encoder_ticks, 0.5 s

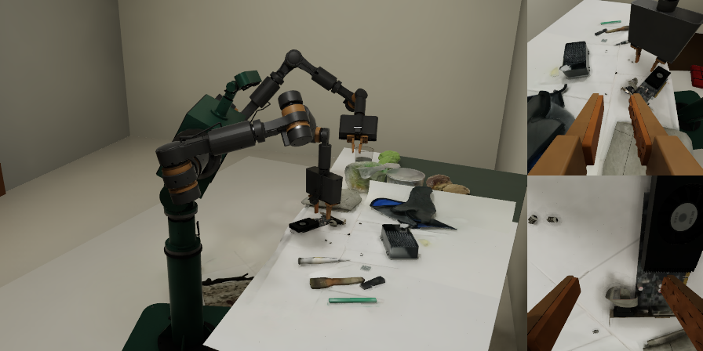R joints 43 98 144 78 115 -58 33, 521 -72 70, 0 0 -100, -67 75 0, 53. L joints -77 80 85 -82 -45 -73 -61, 642 131 240, -9 -81 -58, -99 11 0, 17. Base. Head -14 62. Camera 480 -1760 820, -9 93 -34, 100 10 0
2538,3166,3687,2940,3361,1391,2420,53,1167,2954,3012,1112,1536,1217,1349,17,0,0,2048,1888,2752

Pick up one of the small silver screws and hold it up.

2426,3169,3736,2698,3330,1300,2245,26,1167,2954,3011,1112,1536,1217,1349,16,0,0,2048,1890,2751
